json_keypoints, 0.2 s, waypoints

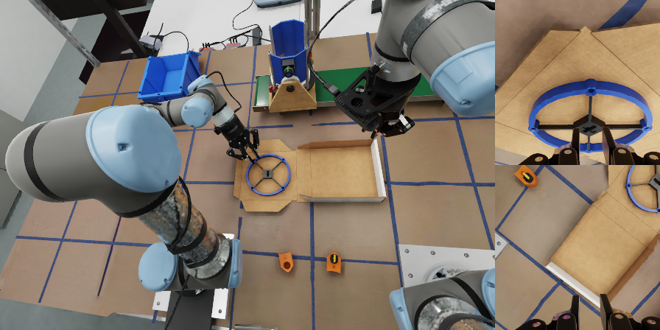R 317 -132 338, 0 0 -100, 75 66 0, 22. L 385 193 61, -41 -42 -81, 72 -69 -1, 24. Camera -2 2 859, 40 24 -89, 9 -97 -22
{"right": {"points": [316.8, -131.5, 458.1, 301.3, -145.3, 338.1, 332.8, -117.8, 338.1]}, "left": {"points": [434.0, 243.1, 159.0, 401.2, 177.8, 61.3, 369.4, 208.2, 61.6]}}

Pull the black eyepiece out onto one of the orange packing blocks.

{"right": {"points": [317.0, -131.3, 457.9, 301.4, -145.0, 337.9, 333.1, -117.6, 338.0]}, "left": {"points": [435.4, 242.1, 161.1, 403.4, 178.2, 62.3, 372.2, 208.8, 62.3]}}
